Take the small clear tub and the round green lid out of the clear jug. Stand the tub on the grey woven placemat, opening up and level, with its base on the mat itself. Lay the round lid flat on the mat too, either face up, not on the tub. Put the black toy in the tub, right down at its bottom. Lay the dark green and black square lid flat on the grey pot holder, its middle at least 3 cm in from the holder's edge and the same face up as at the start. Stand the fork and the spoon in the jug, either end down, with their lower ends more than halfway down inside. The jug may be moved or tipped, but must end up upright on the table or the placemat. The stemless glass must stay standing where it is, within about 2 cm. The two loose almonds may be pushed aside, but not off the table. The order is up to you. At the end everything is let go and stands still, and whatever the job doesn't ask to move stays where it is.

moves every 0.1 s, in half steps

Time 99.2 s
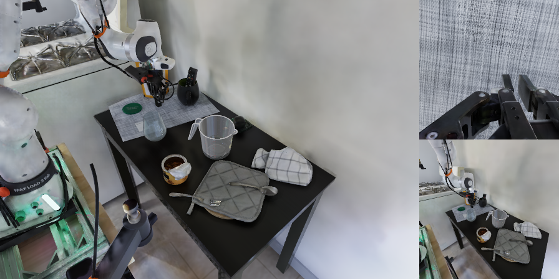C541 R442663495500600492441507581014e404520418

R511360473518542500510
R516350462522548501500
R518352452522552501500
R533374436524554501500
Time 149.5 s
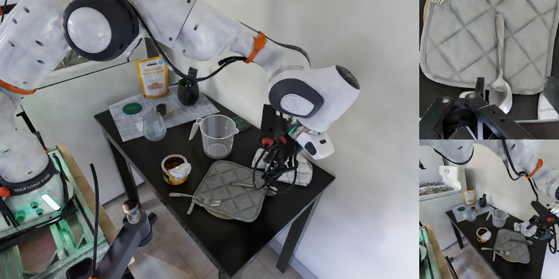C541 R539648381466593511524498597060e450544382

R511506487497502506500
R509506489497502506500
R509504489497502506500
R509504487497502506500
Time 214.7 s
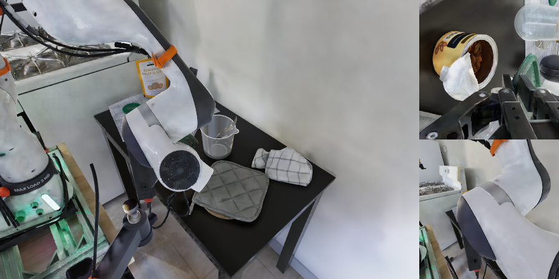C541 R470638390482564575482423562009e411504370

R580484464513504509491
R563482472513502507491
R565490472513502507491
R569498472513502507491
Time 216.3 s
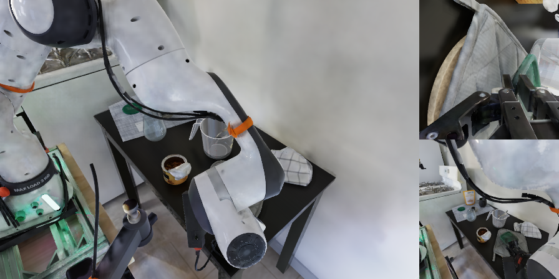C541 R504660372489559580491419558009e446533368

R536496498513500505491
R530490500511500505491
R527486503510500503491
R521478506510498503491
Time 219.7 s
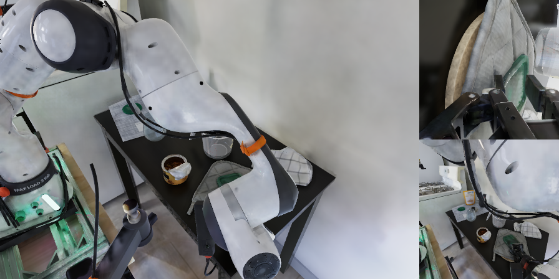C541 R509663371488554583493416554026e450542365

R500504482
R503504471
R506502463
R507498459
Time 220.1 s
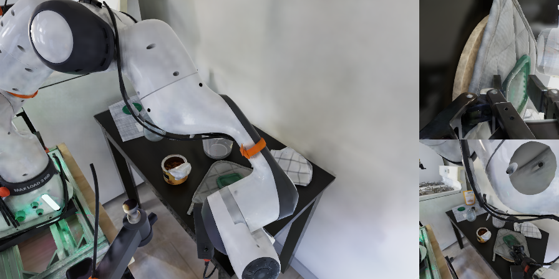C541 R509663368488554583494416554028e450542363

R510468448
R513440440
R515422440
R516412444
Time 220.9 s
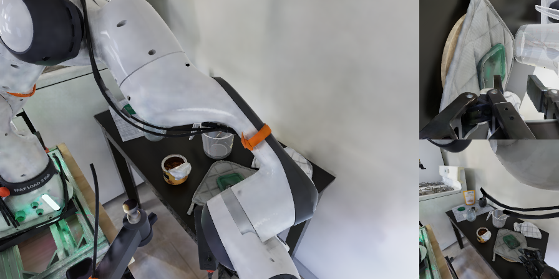C541 R511646356489554583493416554028e446536358

R504472481
R504478483
R504482485
R505484487
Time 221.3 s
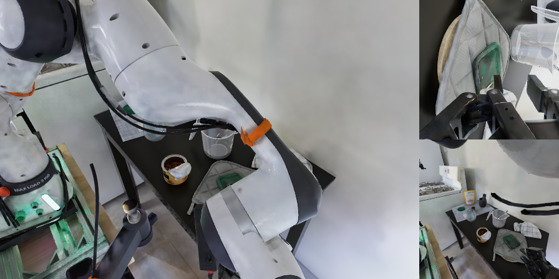C541 R511642354488554583493416554028e445534357

R505488489
R505492491
R503496494
R503498494
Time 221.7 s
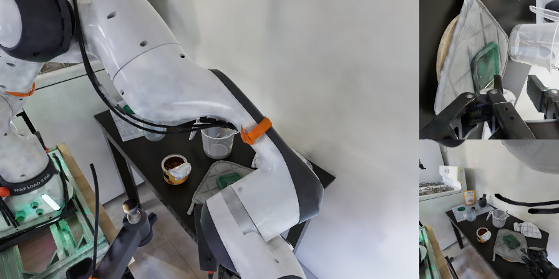C541 R511641353488554583493416554028e445534357

R503498494
R503498494
R504502496
R502504498
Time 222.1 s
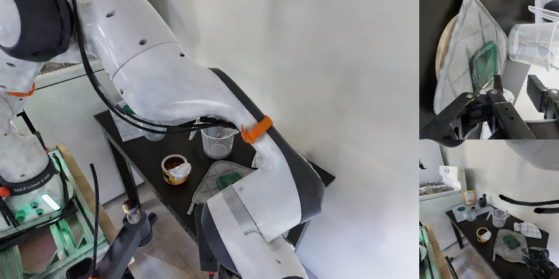C541 R512640353488554583493416554028e445534357

R502506498
R500508500
R500506500
R500506500
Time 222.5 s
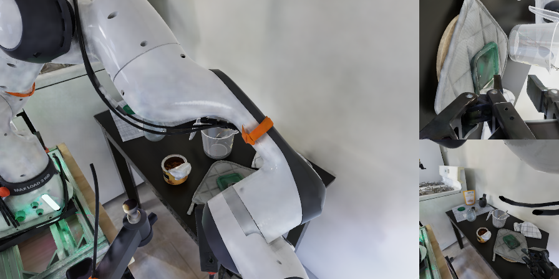C541 R512641353488554583493416554028e445534357

hold
hold
hold
hold
hold
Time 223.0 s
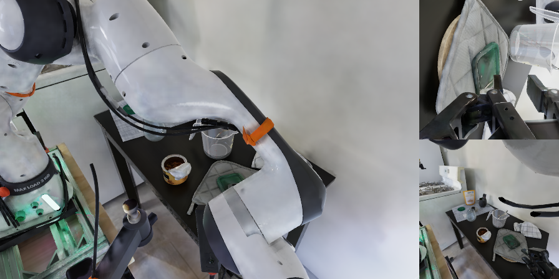C541 R512641353488554583493416554028e445535357

R500498500500500498540
R500498500500500498540
R500498500500500498540
R500498502500500498540
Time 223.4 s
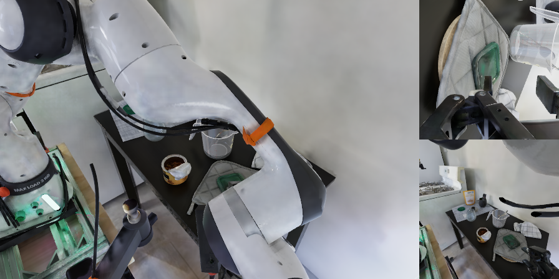C541 R512641352488554583493416554050e445535356

R500498502500500498533
R500498502500500498525
R500498502500500498517
R500498502500500498509
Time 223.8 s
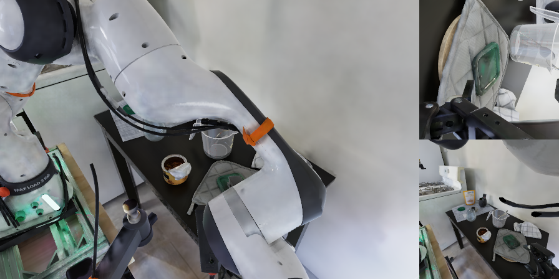C541 R512641352488554583493416554079e445535356

hold
hold
hold
hold
hold
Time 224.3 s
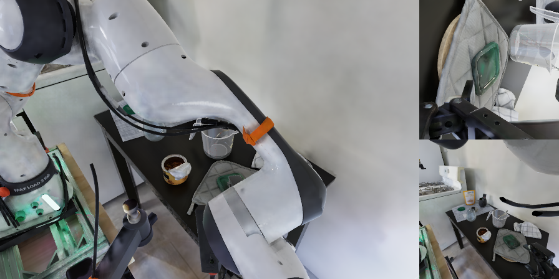C541 R512641352488554583493416554080e445535357

hold
hold
hold
hold
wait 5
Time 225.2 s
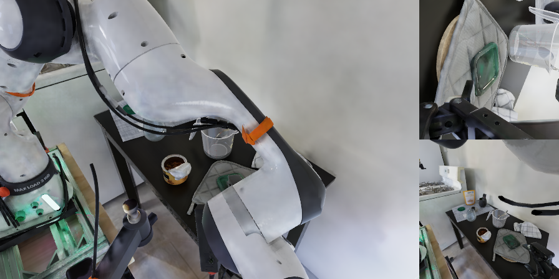C541 R512641353488554583493416554080e445534357

hold
hold
hold
hold
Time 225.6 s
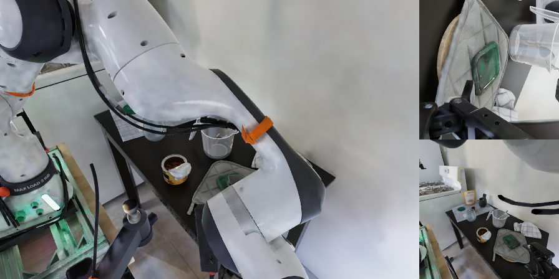C541 R512641353488554583493416554080e445534357

hold
hold
hold
hold
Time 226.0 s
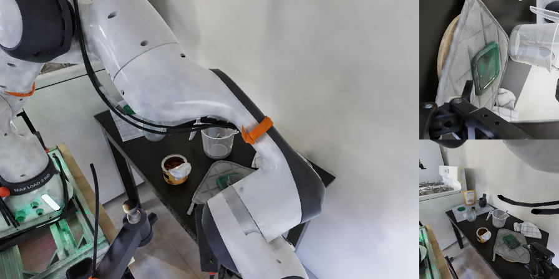C541 R512641353488554583493416554080e445534357

hold
hold
hold
hold
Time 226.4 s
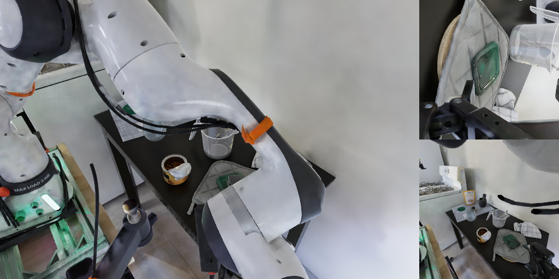C541 R512641353488554583493416554080e445534357

done
